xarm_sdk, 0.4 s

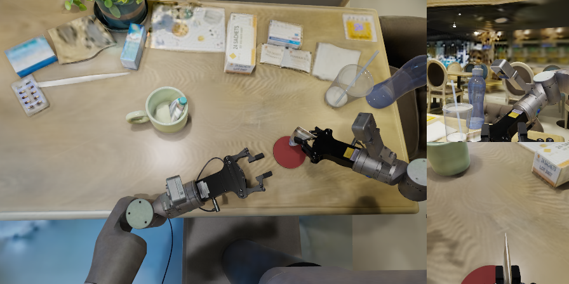R 342 -69 61, 50 73 -47, 81 -58 -4, 9. L 253 64 167, 32 -90 31, -95 -31 7, 32. Camera 154 204 707, 27 -8 -96, -3 -100 8
right.set_servo_cartesian([342.3, -69.2, 60.8, -175.5, -61.6, 50.4])
right.set_gripper_position(108)
left.set_servo_cartesian([252.7, 64.3, 166.6, 13.6, -71.7, 95.5])
left.set_gripper_position(385)

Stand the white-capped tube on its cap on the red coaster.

right.set_servo_cartesian([341.9, -69.3, 56.4, -175.2, -61.5, 50.1])
right.set_gripper_position(0)
left.set_servo_cartesian([252.8, 64.4, 166.7, 13.5, -71.7, 95.5])
left.set_gripper_position(397)
